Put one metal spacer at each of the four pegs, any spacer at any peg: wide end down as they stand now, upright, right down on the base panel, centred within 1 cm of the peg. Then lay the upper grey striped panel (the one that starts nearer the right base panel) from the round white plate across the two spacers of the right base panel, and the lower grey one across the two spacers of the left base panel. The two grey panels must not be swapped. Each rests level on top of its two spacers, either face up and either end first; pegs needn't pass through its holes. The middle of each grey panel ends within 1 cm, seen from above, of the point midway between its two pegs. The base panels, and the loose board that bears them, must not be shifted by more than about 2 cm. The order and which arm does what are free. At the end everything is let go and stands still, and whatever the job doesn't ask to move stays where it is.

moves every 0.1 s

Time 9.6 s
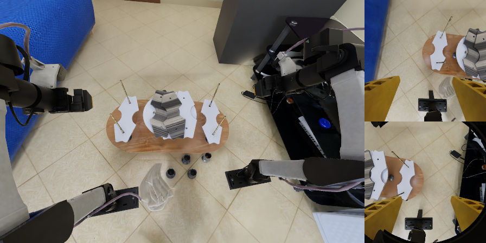C560 R595595346493588546598499518094 L421593316491588548599501516094

R493503497
R485507493501499500500
R475512487502498499500
R470511482504499499500
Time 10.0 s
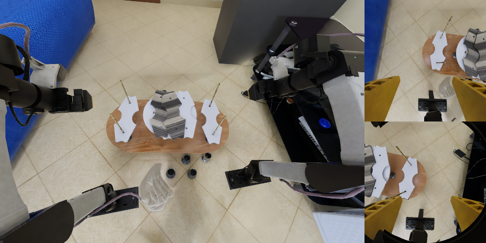C560 R588599344491589545597499522094 L421593316491588548599501516094

R469511480505500499500
R470514480505502500493
R472516481505503500493
R473518481504503500500
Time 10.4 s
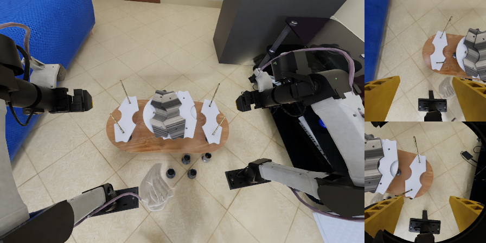C560 R576605337489587547596497528088 L421593316491588548599501516094

R483511487504504500500
R484512487504505500500
R481514486506504500500
R476518482506502501500
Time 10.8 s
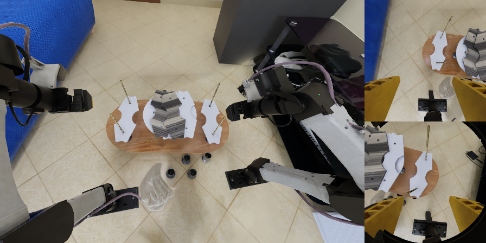C560 R568611331488586549595496530088 L421593316491588548599501516094

R485512488505504501500
R486512488506505501494
R482515486507503501494
R478520482507502502500
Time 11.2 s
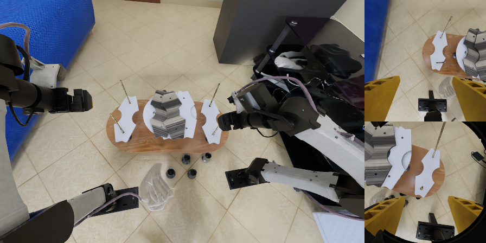C560 R560618324486585552594495533083 L421593316491588548599501516094

R486513489506504502500
R487513489506505502500
R483515487508503503500
R479520482508502503500
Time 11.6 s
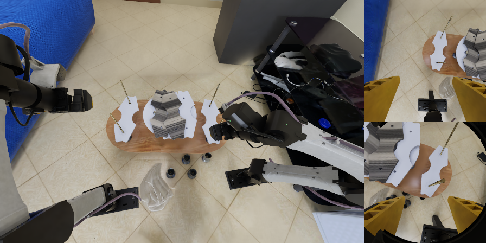C560 R553625318484582554593494536083 L421593316491588548599501516094

R487513488507504503500
R487513488507504503493
R484516486508503503493
R481523481508502502500
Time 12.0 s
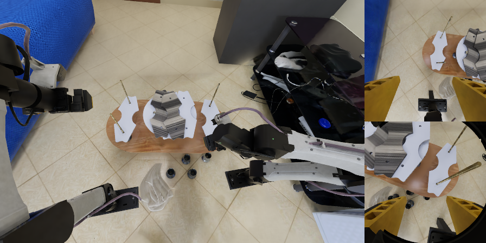C560 R547632311481580557592494539077 L421593316491588548599501516094

R487516488507503503500
R488515488508503504500
R486516485509502505500
R483523479509501504500
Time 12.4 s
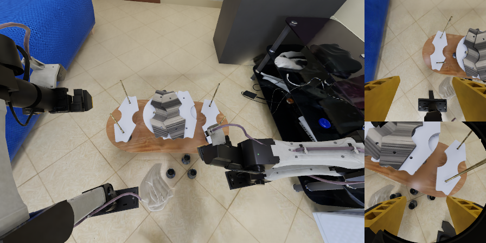C560 R541639304478576561591493541077 L421593316491588548599501516094

R489516487507502503500
R490515487508503505494
R488516483509501507494
R486523477510500506500
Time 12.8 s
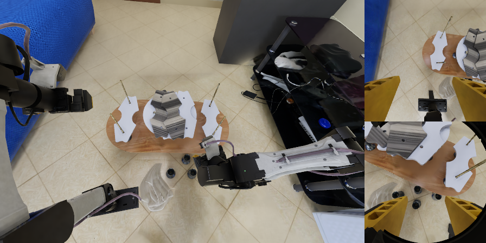C560 R536647296475573564590493544071 L421593316491588548599501516094

R491516485508501505500
R493516486508501506500
R492518483509500508500
R492525478510498507500
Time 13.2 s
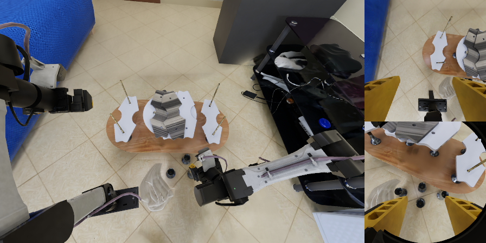C560 R533655289470568567588493547071 L421593316491588548599501516094

R495518485509499506500
R497517487509499508493
R497520484509498510493
R499528481510496509500
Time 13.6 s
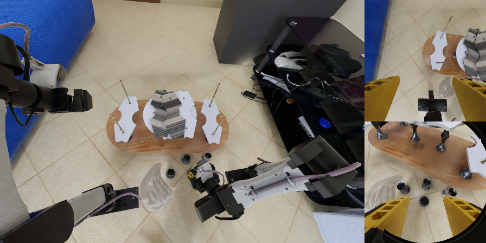C560 R532663283465563569587493550065 L421593316491588548599501516094

R500519488509498507500
R503519491509497509500
R503522491508496511500
R507527491510494510500
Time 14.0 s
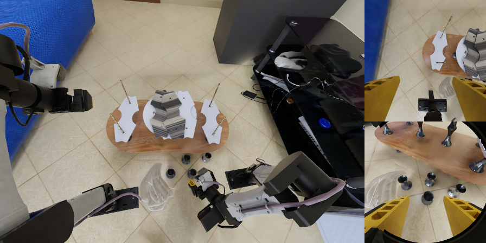C560 R533675277457556571584495554065 L421593316491588548599501516094

R506519495509496508500
R505513499507497509494
R503510501506497510494
R504510503506496508500
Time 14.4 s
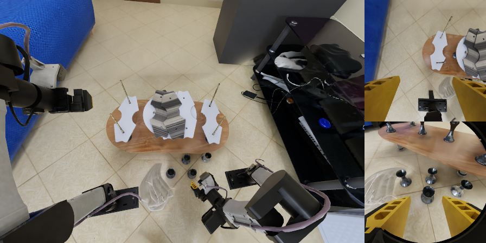C560 R536682276452550572582497557060 L421593316491588548599501516094

R504508504507496507500
R503504504506496506500
R503503503506497505500
R501500502505498504500
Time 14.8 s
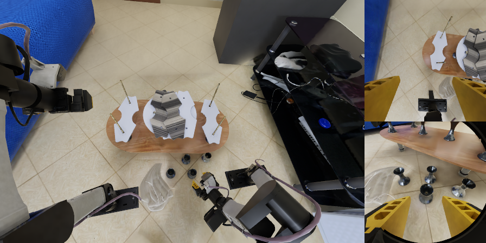C560 R538686277449547572580497559060 L421593316491588548599501516094

R501500502505498505500
R500501502504497506500
R501502503504497505500
R502500504505497504500
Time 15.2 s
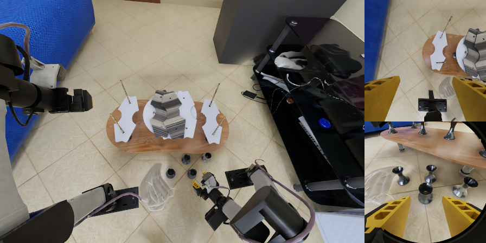C560 R538688277446545572580500560060 L421593316491588548599501516094

R500497502505498503500
R499495501504498502500
R498495500504498502500
R498495500503498502500
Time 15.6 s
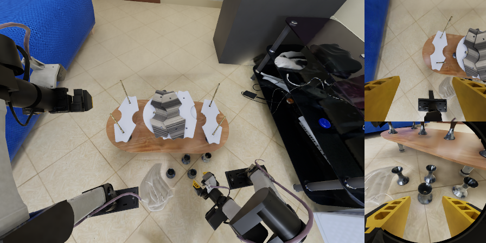C560 R538688278446544572580500560060 L421593316491588548599501516094

R499495500503498502500
R499496500503498502500
R498497500
hold
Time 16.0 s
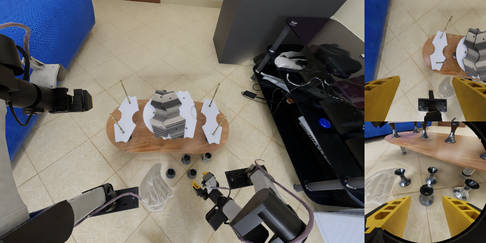C560 R537687277444541572579500562060 L421593316491588548599501516094

hold
hold
hold
hold
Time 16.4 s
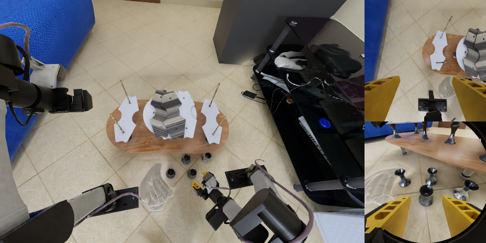C560 R537687277443541572578500562060 L421593316491588548599501516094

hold
R499503502500503500500
R497506504500505500500
R493511509499510500500
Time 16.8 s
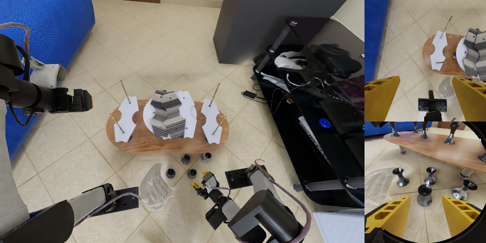C560 R538688278445540573579497561060 L421593316491588548599501516094

R487515512498514502500
R485517515498515502500
R486516516498514502500
R489512515498510501500
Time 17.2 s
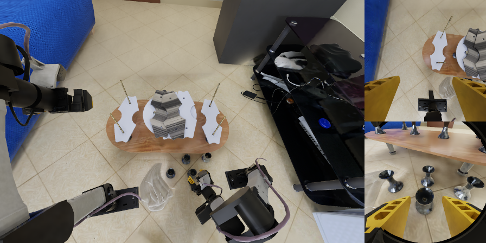C560 R534693283456540580588498548060 L421593316491588548599501516094

R490508513499506501500
R492505509
R495503508
R497501505
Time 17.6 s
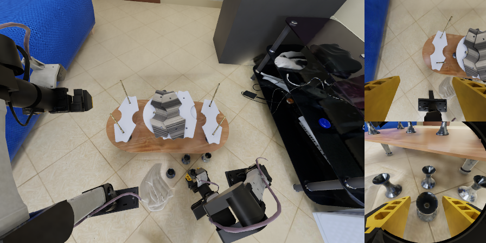C560 R531695286458541581589501545060 L421593316491588548599501516094

R499500504
R500500503
R500500503
R500500503
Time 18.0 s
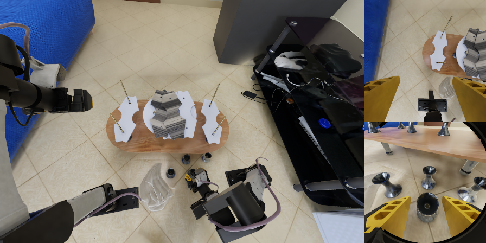C560 R531695286458541581589499546060 L421593316491588548599501516094

R500500503
R500500502500501500460 L507504500500501500500
R500500501500500500460 L515508500501502501500
R500500500500500500461 L526514499502503501500
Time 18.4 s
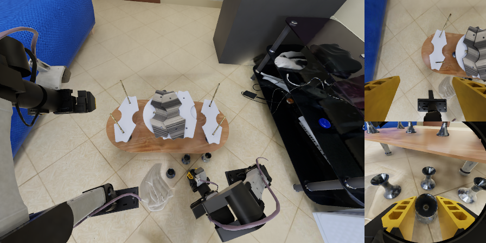C560 R531695287459541582589499545035 L423595317492588547599501514094

R500500500499500500465 L534516497503503502500
R500500500499500500465 L534516495504502502500
R500497500499500500465 L533518495504501502494
R500493500 L531520495504500502494
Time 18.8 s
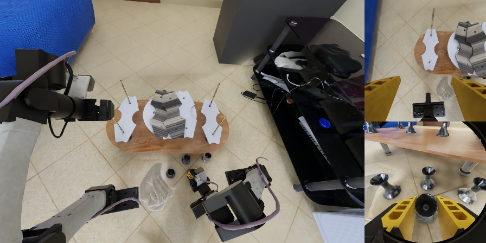C560 R531695287459541582589498545035 L437601316495586551600503506090

R499490499 L532522494504500501500
R497490498 L520515495503498501500
R493482497497500501490 L519515495503498501500
R492474498497500500490 L523517496505499502500
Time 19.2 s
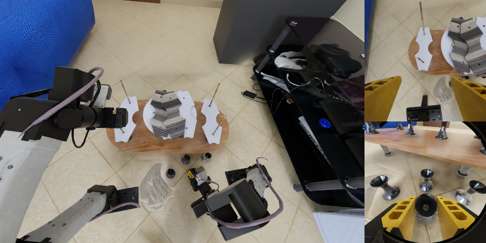C560 R532692288460541582589497545035 L447608315496584554600503502089

R491468499496499500490 L530522494505501502500
R492477498496499500490 L518516495504499501500
R492476500495498497490 L517516495504498501495
R493472503494497495490 L521518495505499501495
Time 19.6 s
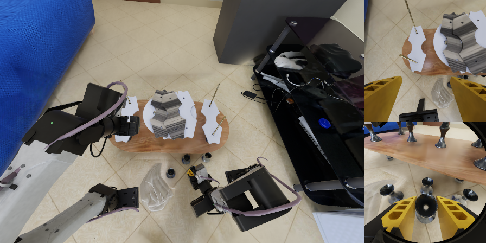C560 R530683289460543581589497545035 L456615314498582557600504498085

R491465504493497495490 L528522493505501501500
R492474501495496496490 L517516495504499501500
R495477502495495495490 L516516495505499501500
R498475506495495494490 L521518495507500501500
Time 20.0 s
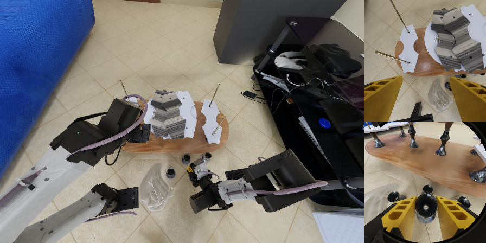C560 R529674291461548578588496547035 L465621312500580560600505493084

R497468508494494495490 L527523492507501501500
R495476504495495497490 L516517494505499501500
R499478505495493496490 L515516495505498501494
R503477507495493495490 L520519495506499502494
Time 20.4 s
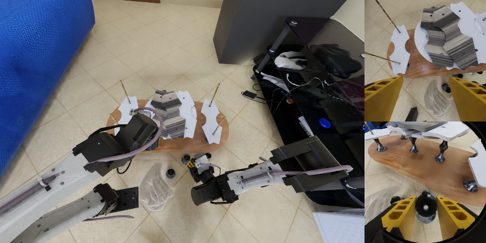C560 R529665295460552575587495550035 L474627310503577564599505489080

R503470510494492496490 L526526492506501502500
R499478504495493497490 L515521494504499502500
R502480505496491497490 L514520494505499502500
R505479508495491496490 L519521494507500501500
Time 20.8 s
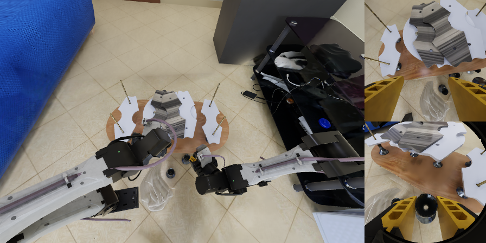C560 R530657299458556572585495553035 L483634307506574567599506485079

R506470511495490498490 L525527490507501502500
R501478505496491498490 L514521492505499503500
R503478505496489498490 L514520493506499502495
R506475508495488498490 L518521493508500501495
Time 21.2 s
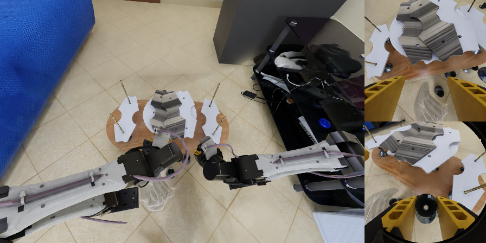C560 R533650303457559569582493557035 L491641304508571570598507482077

R506464511494487501490 L523527489508502502500
R500472504495488501490 L512521492506500503500
R498469502496486502490 L512520494507500502500
R502465504496485503490 L517521494508501500500
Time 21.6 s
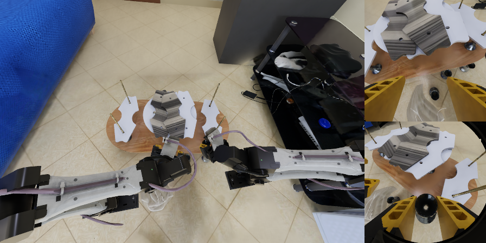C560 R540643309455563564579493561035 L500649300512567574597508477074

R507456508497485505490 L521528490508502502500
R499461502498485506490 L511522493506501503500
R499464498498484505490 L511521494507501502494
R503465497498483504490 L516522495509501500494
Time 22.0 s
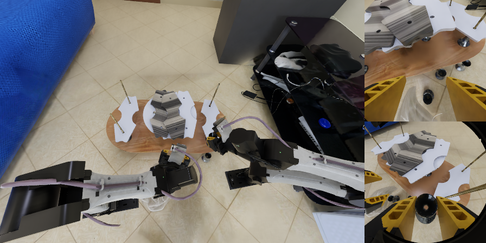C560 R544634313451563560575496566035 L507656298515563576596508474072

R508459500499484506490 L520530491509503502500
R500463497500484507490 L509523494507501504500
R498463494501484508490 L509522495507501503500
R501466492500483506490 L517521496508501500500
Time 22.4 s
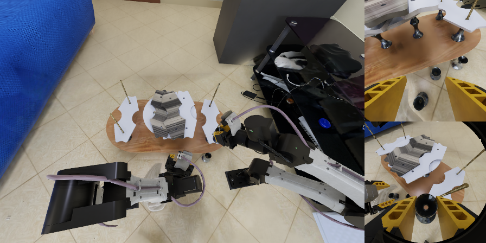C560 R551627317448565556571497570035 L515666295519558579595510470069

R506461494501484507490 L522528494509503500500
R499463493502485508490 L517519496507502501500
R497464491503484508490 L521515498508502499495
R500466491503484508490 L528515498509503497495
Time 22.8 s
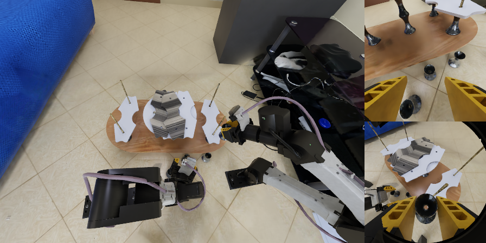C560 R556621318445565552568498574035 L521675293523553582594509468066

R503462494504485508490 L532523496510504499500
R497467492505485508490 L519518497508503502500
R495468492505484508490 L521515500508503501500
R498469492504484508490 L529514502508503498500
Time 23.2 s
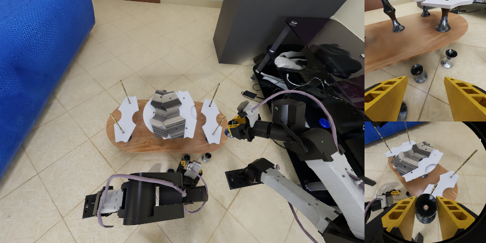C560 R561615319441563550564499577035 L530683292528547584593507465065

R501465495505485508490 L536520501508504498500
R494468494506485508490 L522515500507504501500
R493468495508484509490 L523511504506503500495
R497468497508484510490 L530508509506503497495
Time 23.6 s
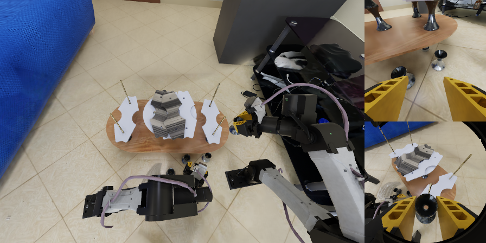C560 R564611320437562547560501580035 L540688292534542584592504461061

R499467500508485510490 L535509511505503496500
R497464504511481513490 L527509511504503499500
R496463506513480514490 L520507513502502500500
R494466506514481513490 L514504511502502500500
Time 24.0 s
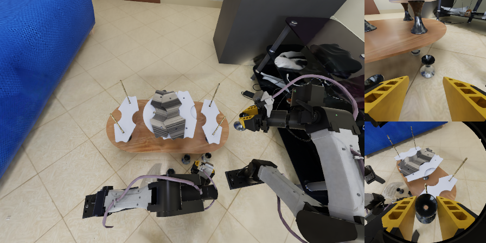C560 R568607323430558541554506584035 L549690295538537585591500459060

R489468507515481514490 L508503507
R486470506515483514490 L503504504
R487472506514486513490 L501505504
R486475503511489511490 L501504504
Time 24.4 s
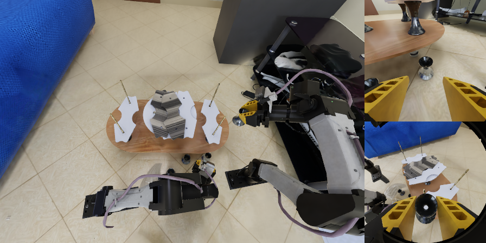C560 R567605327421551535542504590035 L551690296539537584591500458060

R485477501510492509490 L501503503
R484479501508494508490 L501501502
R483482498506495508490
R484485495502495509490
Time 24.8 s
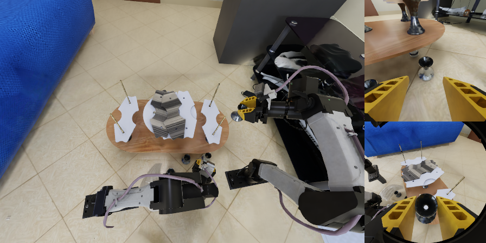C560 R566603330419547536540498592035 L551690296539536584590501457060

R485488493500496508490
R487490493500496508490
R489490492500496507490
R490490491500496507490
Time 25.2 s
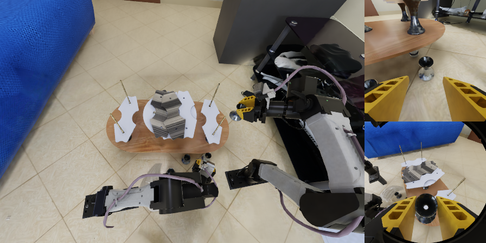C560 R565603330419546536540499592035 L551691296539537584590501457060

R490489491501496507490
R490489491501496507490
R492490493501496506490
R494493495501497504490
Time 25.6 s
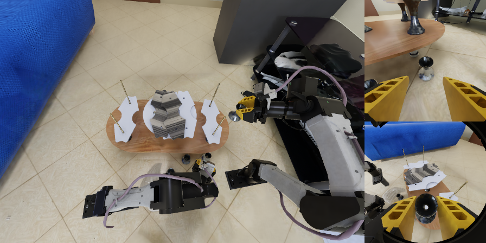C560 R563602329417543534538500593035 L551691296539537584590501457060

R497496498500498503490
R498497499
hold
hold
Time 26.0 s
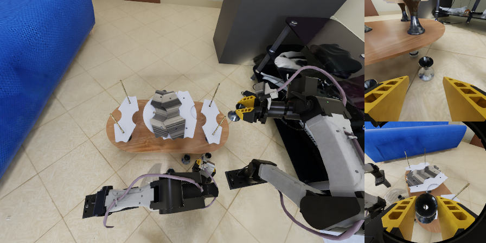C560 R562600328415541533536501593035 L551691296539537584590501457060

hold
hold
R498501501 L502501504500499499500
R496501501 L503502507500498499500
R492502503 L507505516500495500500
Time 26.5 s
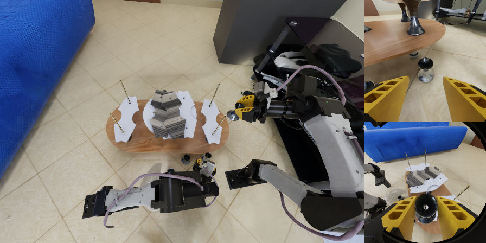C560 R560600328414540532535499594035 L552691298538536585591500459060

R489504503 L510507522499494500500
R487507502497503498490 L511508525499493500500
R489508502495504498490 L508508524500493500500
R494509503495505497490 L505507516500496501500
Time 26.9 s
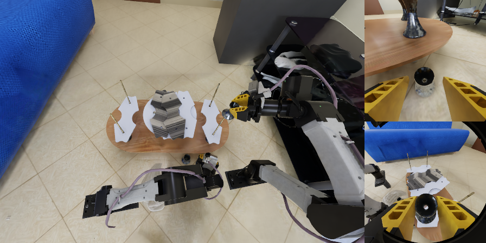C560 R555599328413539531533498595035 L556693306533536587594500465060

R498510504495505497490 L503506512
R500511505497505497490 L502505511500498502500
R501510504498504498490 L501505508
R502508503499504498490 L500505506
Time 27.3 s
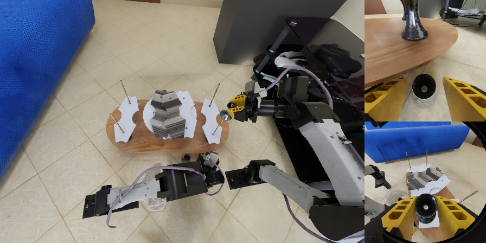C560 R554601329414540531534501594035 L557694310531535588595499468060

R502507502500503498490 L500505503
R502506502500502498490 L500504502
R503506502500502498490 L499504501
R503506503500502498490 L499504500
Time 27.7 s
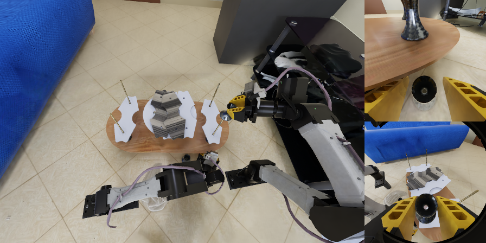C560 R554602329414540531535501594035 L558694311531536588595498468060

R503508503500502498490 L499504499
R503509503500502498490 L499503499
R503509503501502498490 L499503499
R502510503501502498490 L499502499500501502460
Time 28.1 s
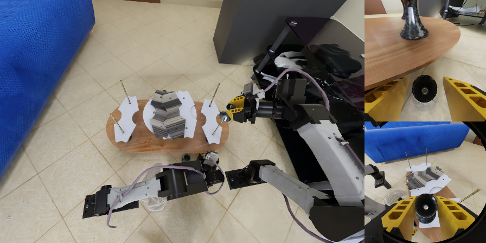C560 R554603329414540531535502594035 L557694311530536588595500467050

R502510503501502498490 L500502499500501501460
R502509502501502498490 L500501499500500501461
R502508502501502498490 L500501499500500500465
R502507502501502498490 L499501500500500500465
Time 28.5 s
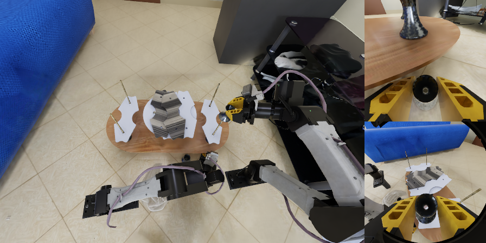C560 R554605329414540532535501594035 L558694311531536588594500467036

R502507502500502498490 L499501499500500500465
R503507502499502498490
R503507502499502498490
R503506502499502498490
R503506502499502498490
R503506502499502498490
R502506502499502498490
R502506502499502498490
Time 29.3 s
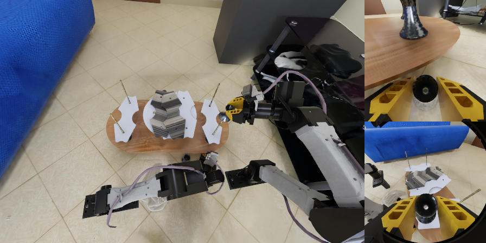C560 R554605329414540532535500594035 L558694311531536588594500467036

R502506502499502498490
R502504502
R502504502
R502504502
R501504502
R501503502
R502503502
R501503502
R501503502
R501503502
R501503501
R501503501
R501504502 L498499498
